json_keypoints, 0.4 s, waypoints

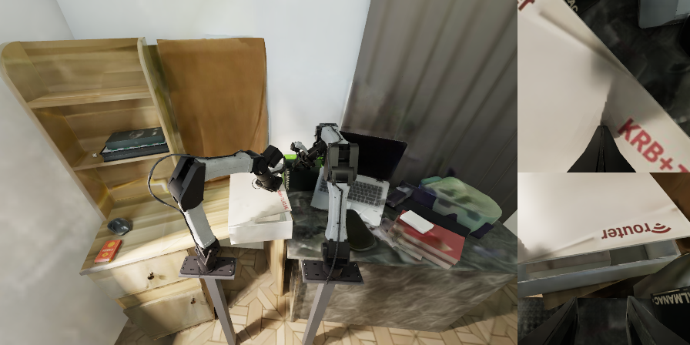R 403 -120 211, 0 72 -69, 100 -1 0, 39. L 281 -19 173, 43 -28 -86, -53 -85 2, 0. Camera -405 -8 742, 82 7 -57, 6 -100 -3
{"right": {"points": [402.6, -206.5, 294.0, 373.3, -119.7, 211.1, 432.4, -120.1, 210.9]}, "left": {"points": [229.7, 14.8, 276.3, 276.1, -27.8, 173.6, 286.6, -10.8, 173.3]}}

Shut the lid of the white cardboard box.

{"right": {"points": [402.5, -206.5, 294.0, 372.8, -119.6, 211.1, 432.9, -120.1, 210.9]}, "left": {"points": [230.9, 12.1, 222.1, 275.5, -25.3, 116.7, 285.6, -8.1, 116.7]}}
